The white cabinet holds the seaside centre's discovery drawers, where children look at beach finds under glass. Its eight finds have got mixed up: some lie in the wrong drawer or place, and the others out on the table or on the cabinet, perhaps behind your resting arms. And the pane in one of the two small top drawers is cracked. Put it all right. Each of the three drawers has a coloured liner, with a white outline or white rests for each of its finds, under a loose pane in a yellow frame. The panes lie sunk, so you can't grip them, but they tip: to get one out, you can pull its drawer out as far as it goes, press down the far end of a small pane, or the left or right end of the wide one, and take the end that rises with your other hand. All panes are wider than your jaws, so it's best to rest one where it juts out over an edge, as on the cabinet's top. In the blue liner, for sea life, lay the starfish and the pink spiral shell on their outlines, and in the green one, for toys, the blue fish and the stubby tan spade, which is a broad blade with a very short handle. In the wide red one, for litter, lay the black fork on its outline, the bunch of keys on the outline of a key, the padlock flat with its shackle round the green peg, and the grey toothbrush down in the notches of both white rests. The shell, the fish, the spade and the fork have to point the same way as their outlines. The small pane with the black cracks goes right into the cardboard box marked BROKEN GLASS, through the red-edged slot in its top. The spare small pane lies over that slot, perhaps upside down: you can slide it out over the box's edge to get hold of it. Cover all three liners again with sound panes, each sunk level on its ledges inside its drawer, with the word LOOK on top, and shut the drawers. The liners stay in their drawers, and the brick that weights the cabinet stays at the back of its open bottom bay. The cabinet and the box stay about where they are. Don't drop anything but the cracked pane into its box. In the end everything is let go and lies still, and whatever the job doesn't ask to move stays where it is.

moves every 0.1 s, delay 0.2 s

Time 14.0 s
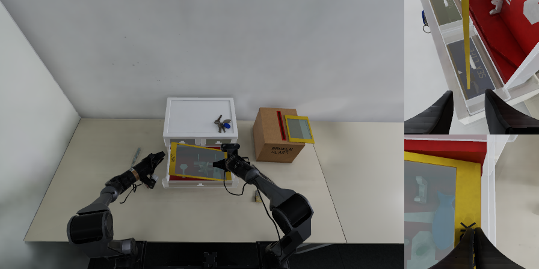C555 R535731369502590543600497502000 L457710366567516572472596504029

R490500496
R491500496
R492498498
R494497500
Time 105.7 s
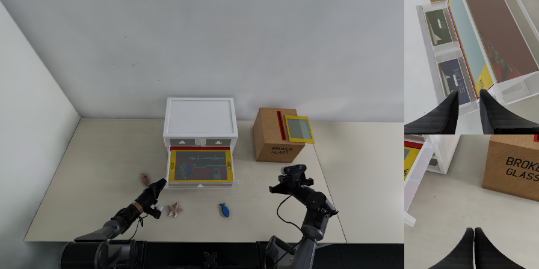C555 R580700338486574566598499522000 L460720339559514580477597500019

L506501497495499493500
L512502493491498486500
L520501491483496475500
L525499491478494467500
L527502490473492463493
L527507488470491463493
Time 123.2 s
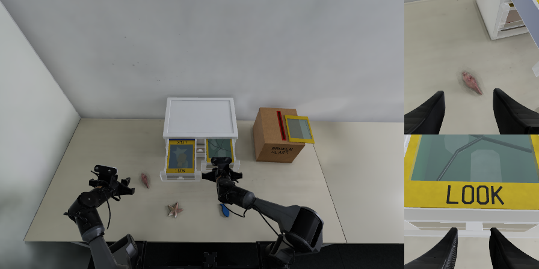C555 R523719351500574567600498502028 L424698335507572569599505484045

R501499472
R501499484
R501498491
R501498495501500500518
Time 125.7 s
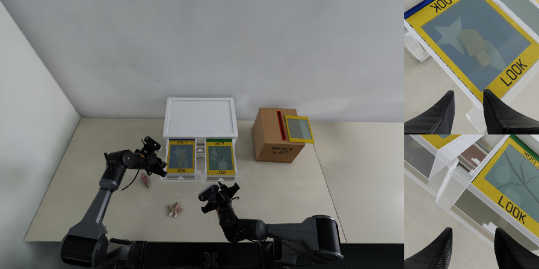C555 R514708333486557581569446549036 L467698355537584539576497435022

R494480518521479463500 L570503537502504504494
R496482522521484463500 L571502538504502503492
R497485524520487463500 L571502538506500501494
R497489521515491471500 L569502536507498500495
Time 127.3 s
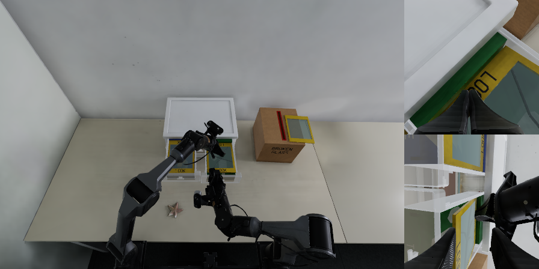C555 R511698342486533593497406533032 L519709382537579548574505433000

L502504497
L501504497
L501504497
L501504497
L501503497
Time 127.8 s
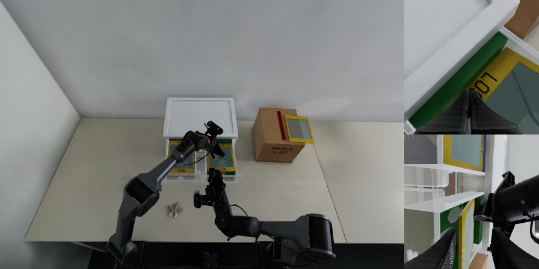C555 R511698342486533593497406533032 L519710382537579548574505433000

L501502498
hold
hold
hold
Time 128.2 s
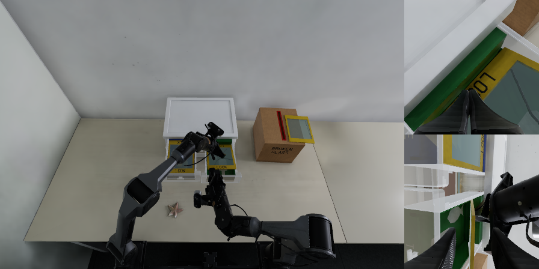C555 R511698342486533593497406533032 L519710382537580548574506433000

R499502506498500500500
R499504513497500499500
R497507518
R495510520
R494509517
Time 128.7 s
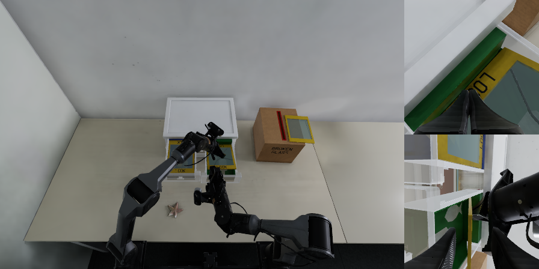C555 R512699346489535593497406534032 L519710382537580548574506433000

R494507514
R495504507
R495502502
R496501500499499502468
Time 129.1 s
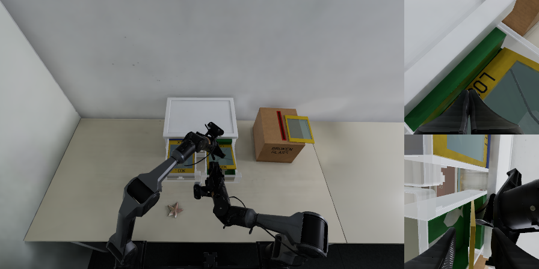C555 R511701352489535593495407535032 L519710382537580548574506433000

R496501499499499502468
R497501499499499502484
R497501499
R497501499
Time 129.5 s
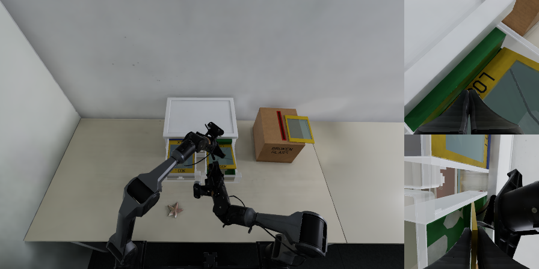C555 R511702352489536593497407536004 L519710382537580548574506433000

R497500499
R497500499
R497500499
R498500499
R498500499
R498500499
hold
L498487499
L497474499
L490464492497496492514
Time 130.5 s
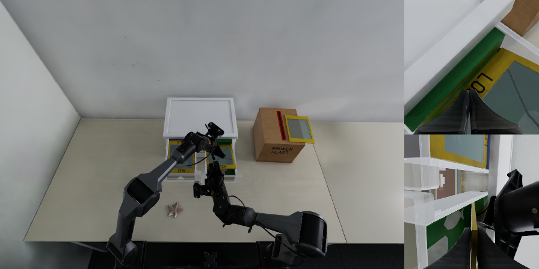C555 R511702352488536593497407536004 L519710381537580548573506432000

L483458488495493484506
L477464478491486472500
L473471474489480464500
L473475472490475460507
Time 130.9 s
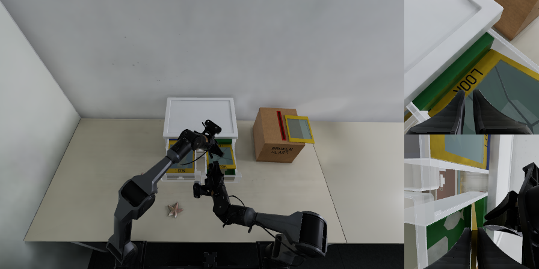C555 R511702352488536593497407536004 L515700376544578544577494436002

L473475472491472459507
R499496498501499500497 L472474471493470460506
R499491497503499500497 L470474471494468461500
R499485495504499500497 L466478472493467463506
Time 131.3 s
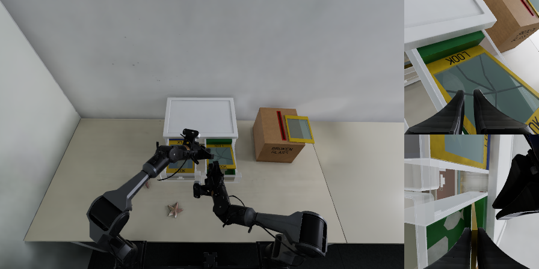C555 R511702352488536593497407536004 L506694363560562550580452463009

R499480493506499500497 L464482472493467464500
R499473486509499501497 L460489475492467465506
R500468481512499502497 L455494477492466465500
R500469482513500502497 L450503481491465465506
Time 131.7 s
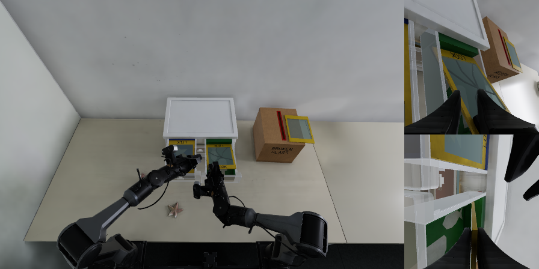C555 R510700350488534593496406533004 L494689353559544568562422497017

R500472486512500501497 L449508482491465466500
R504479493509501501497 L448513484489466472506
R510485499506503501497 L446518485486465476500
R511489502505504501497 L456516489487472483500
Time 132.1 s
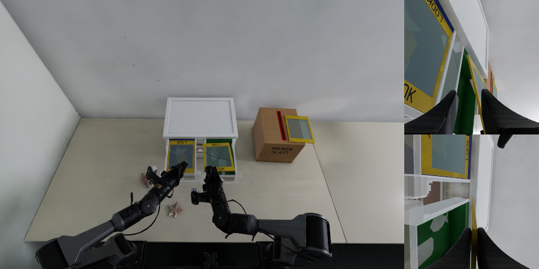C555 R507693345483525595495403524004 L479692345544535583527407524024

R511491502504504501497 L467512492490479489500
R510492502504504500497 L481506496495488495500
R510492502504504500497 L490502499498494498500
R509493501503503500497 L495500500
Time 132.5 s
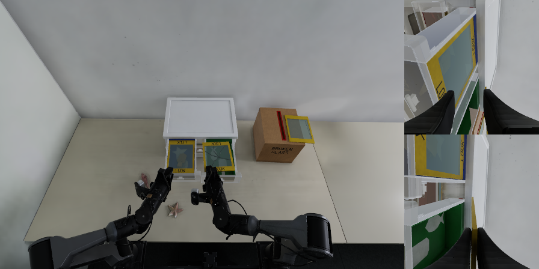C555 R508692345484523596496403523004 L468696342527540588504409540026

R505496500 L497500501
R502498500 L497500501
L498499501
L498499501
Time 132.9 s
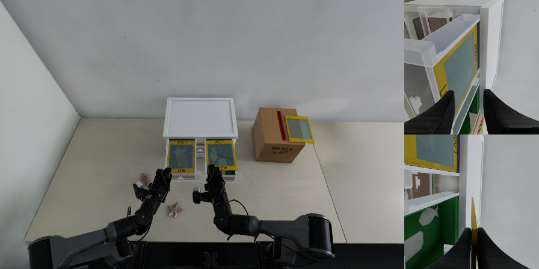C555 R510690345487521597496402520004 L467697342526540588503409541026

L498499501
hold
hold
hold
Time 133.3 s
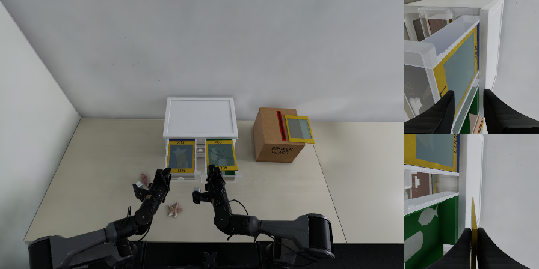C555 R510690345487521597496402520004 L467696342526540588503409541026

R512495502495501506497
R524490505491502512497
R540482507486502522497
R552479508483503529497
R559475508485504535497
R561472507488505537497
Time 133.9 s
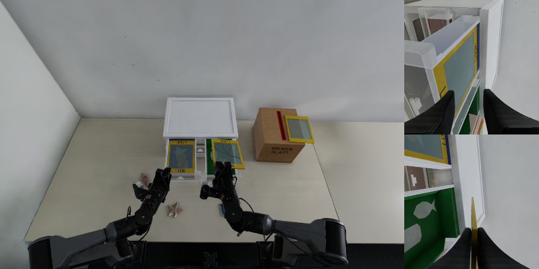C555 R522683347485528595519407531004 L467696342526540588503409541026

R561471509495507536497
R560469511501509535497
R558474521505512532497
R557479529506514531497
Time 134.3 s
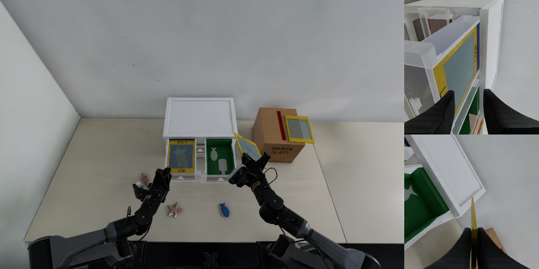C555 R547673351486529595559425531004 L467696342526540588503409541026

R552488541506513528497
R548495550506512527497
R544501557506508526497
R544502561507506527497
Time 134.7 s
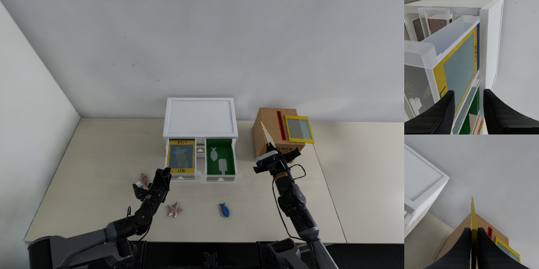C555 R569670362500522598583446513004 L467696342526540588503409541026

R544499562511503528497
R545494562515502528497
R546492561520502527497
R548491560523503526497
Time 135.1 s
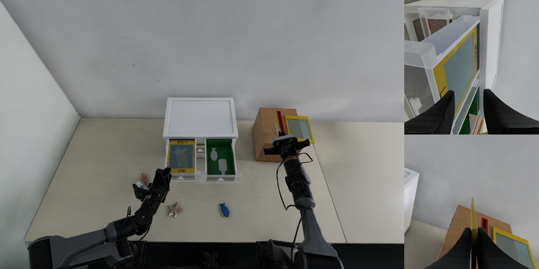C555 R586678382503521598595470503004 L467696342526540588503409541026

R543491551524504520497
R539493542522505515497
R526496524517504509497
R516498511513502505497
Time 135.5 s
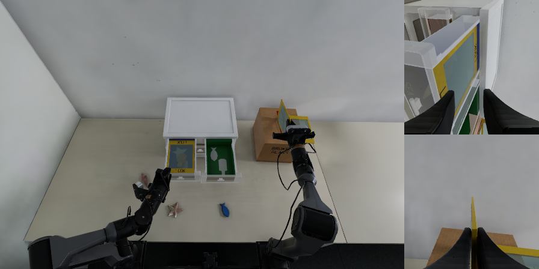C555 R599682400505506600600493496004 L467696342526540588503409541026

R509495503510501503497
R507492501508501502497
R507491500507502502497
R507490499506502502497
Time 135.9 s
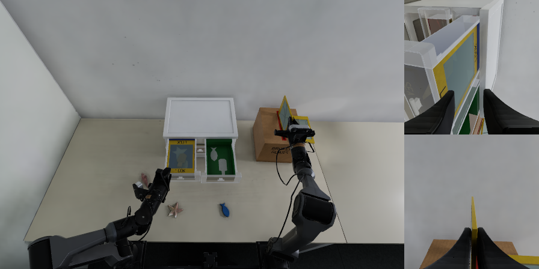C555 R602684403505501600600496495004 L467696342526540588503409541026

R506490499506501502497
R506490500506501502497
R505490500506501501497
R504492500504501501497
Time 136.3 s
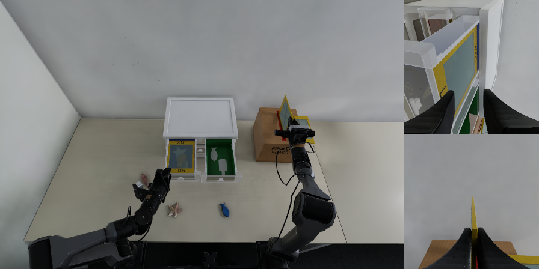C555 R602684403506499600600497494004 L467696342526540588503409541026

R502494499
R501496500
R500497500
R500498500
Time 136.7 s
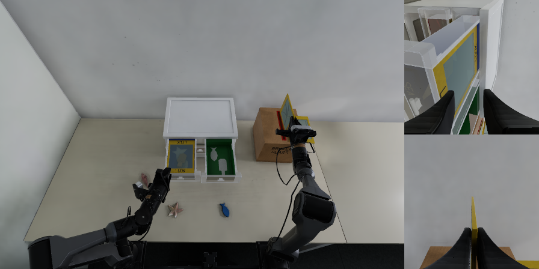C555 R603682403507496600600499493004 L467696342526540588503409541026

R500498500
R500498500
R500498500
R500498500
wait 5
R499503499501499500497
R499506498
R499511498
R499519499
R499527499
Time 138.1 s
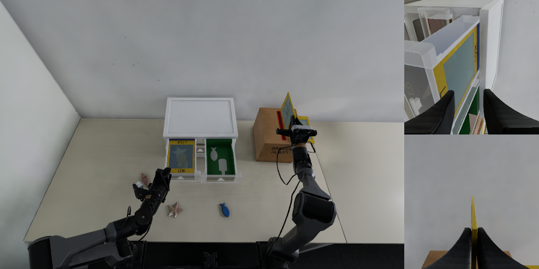C555 R603681402506493600600498494004 L467696342526540588503409541026

R500529499
R501534498
R501537497
R501535497
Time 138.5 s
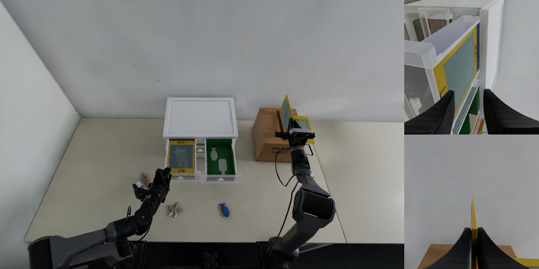C555 R603687402506493600600498494004 L467696342526540588503409541026

R500530497
R500520498
R500512498
R500509499
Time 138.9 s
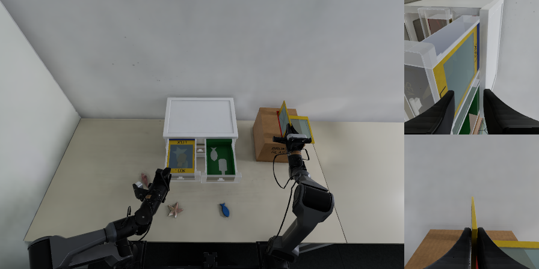C555 R603695402506494600600498494004 L467696342526540588503409541026

R500508499
R500509499
R500509499
R500508499
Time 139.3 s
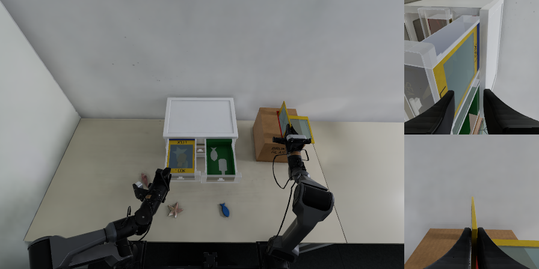C555 R603695402506493600600498494004 L467696342526540588503409541026

R500505499
R499502499
hold
hold
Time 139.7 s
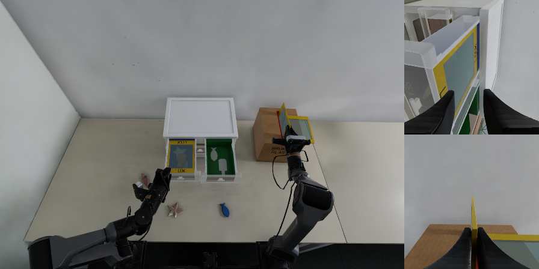C555 R603697401506495600600499494004 L467696342526540588503409541026

hold
R499499500501500499523
R499499500501500499523
R500501500500500500515
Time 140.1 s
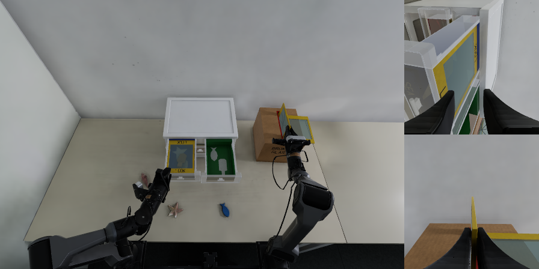C555 R603697401506494600600498494011 L467696342526540588503409541026

R500505501
R500505501
R500505501
R500505501
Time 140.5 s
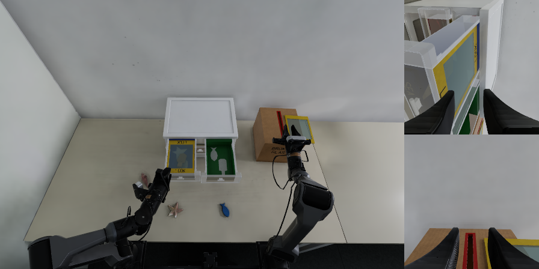C555 R603696401506492600600498494026 L467696342526540588503409541026

R500504501
R499502500
R499502500
hold
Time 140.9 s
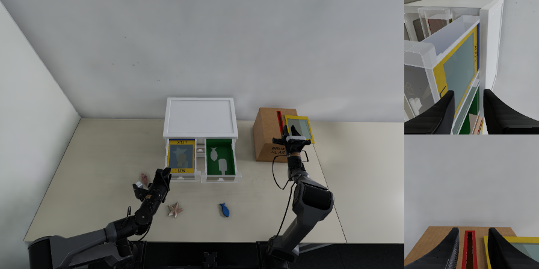C555 R603697401506494600600498494026 L467696342526540588503409541026

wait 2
R498496490
R496491479499499499500
R474490478494497497500
R454490482490495495500
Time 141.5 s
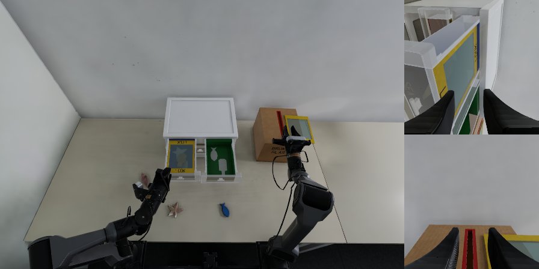C555 R603697399506495600600498494026 L467696342526540588503409541026

R432493488485493493495
R420496491482491491495
R417498491481489491494
R418497491481487492500
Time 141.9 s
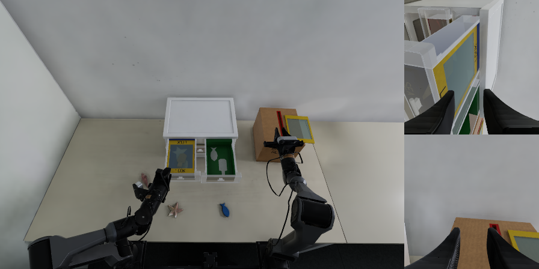C555 R583693394498509600600491503021 L467696342526540588503409541026

R418494492481485493495
R417491492481483493500
R416491491481482493495
R416492490481482492500
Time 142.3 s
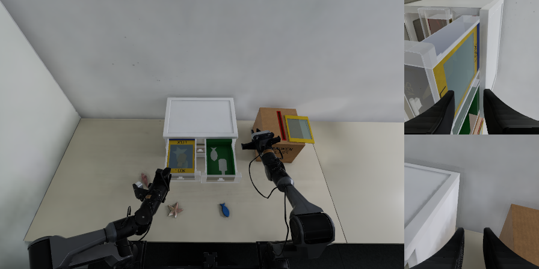C555 R554694392483532593596486523015 L467696342526540588503409541026

R416493490481481492500
R416498490480481491500
R415502489480480491500
R415504489480478491500
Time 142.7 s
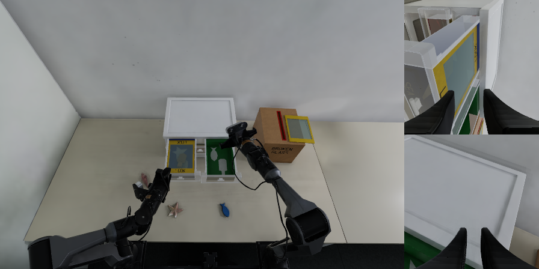C555 R525690390467552579588486546012 L467696342526540588503409541026

R417513489480476490494
R418521488479475490494
R428531488480476491493
R439538488483477492500
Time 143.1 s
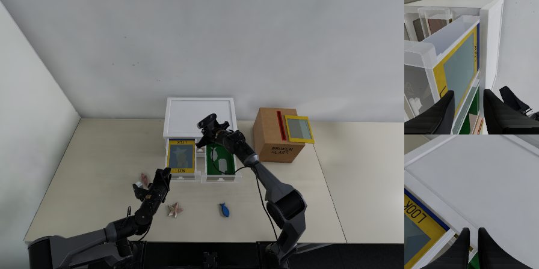C555 R496693388456572555572491569003 L467696342526540588503409541026

R463537491489484495500
R482532494495491497500
R493522497499496499500
R497515500
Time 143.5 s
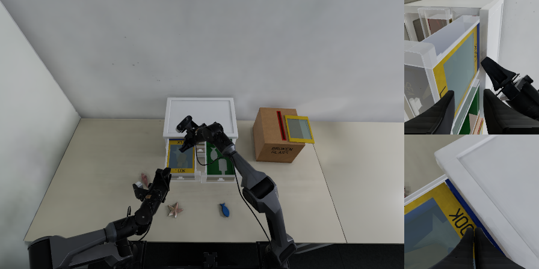C555 R481706385454582533556499583000 L467696342526540588503409541026

R497511501
R498511500
R499506499
R499501499
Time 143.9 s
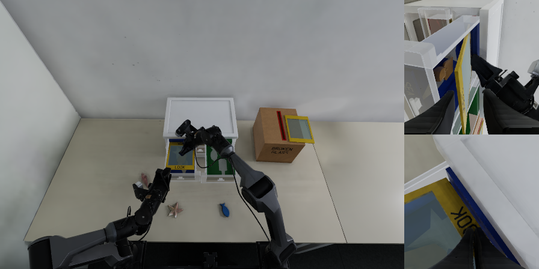C555 R481712385454582533556498583000 L467696342526540588503409541026

R499499498
R499499498
R499499498
R499499498
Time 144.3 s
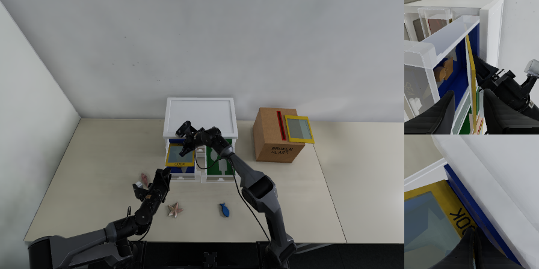C555 R481712385453582533556498583000 L467696342526540588503409541026

R499499498
hold
hold
hold
hold
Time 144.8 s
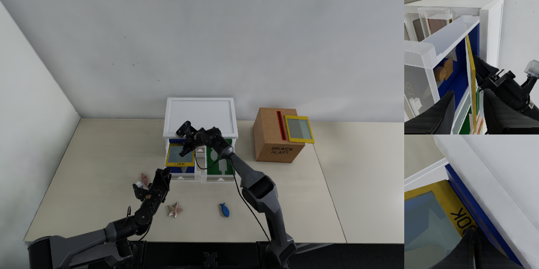C555 R481712385453582533555498583000 L467696342526540588503409541026

L499499508497499500500
L499499516493499501500
L501502521493499501500
L504508523495501501500
L505511520497501500500
L505510517
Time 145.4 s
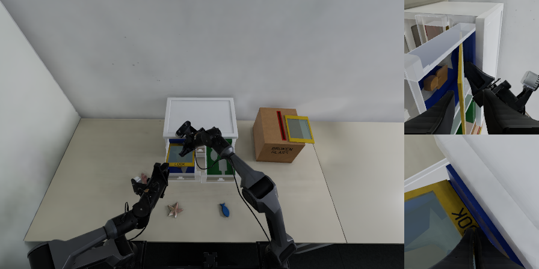C555 R481712385453582533555498583000 L465695348523544587502411545026

L506507511
L504503506
L503502503499501500473
L503502502499501500473
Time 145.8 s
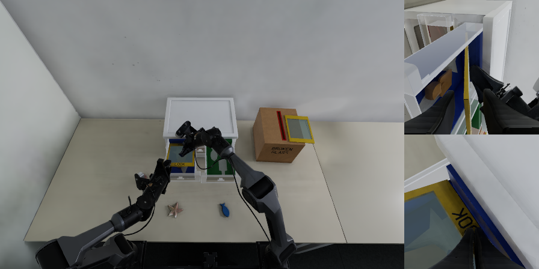C555 R481712385453582533555498583000 L466698352524545586503411546026

L503502502499501500488
L503501502
L502501501
hold
